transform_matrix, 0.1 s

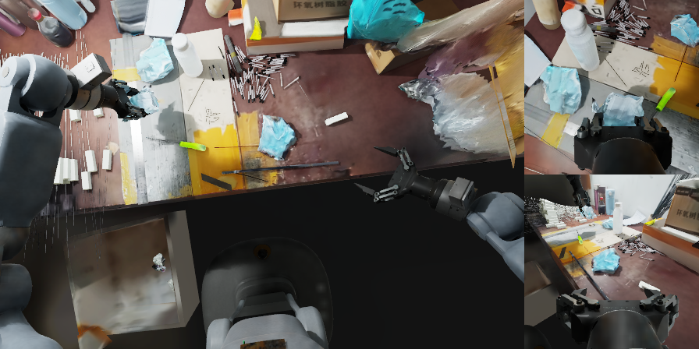R 400 -299 853, 51 66 -56, 79 -61 0, 103. L 637 235 825, 13 -33 -93, -93 -36 0, 50. Camera 334 -26 1646, 9 -2 -100, -13 -99 1
right matrix: 0.337 0.791 0.510 0.400 0.441 -0.612 0.657 -0.299 0.832 0.003 -0.555 0.853; gripper: 0.103
left matrix: 0.338 -0.932 0.132 0.637 -0.871 -0.363 -0.332 0.235 0.357 -0.003 -0.934 0.825; gripper: 0.050

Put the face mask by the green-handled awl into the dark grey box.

right matrix: 0.336 0.792 0.510 0.399 0.440 -0.611 0.658 -0.299 0.832 0.003 -0.554 0.853
left matrix: 0.334 -0.934 0.130 0.637 -0.871 -0.358 -0.335 0.232 0.360 -0.002 -0.933 0.826; gripper: 0.036
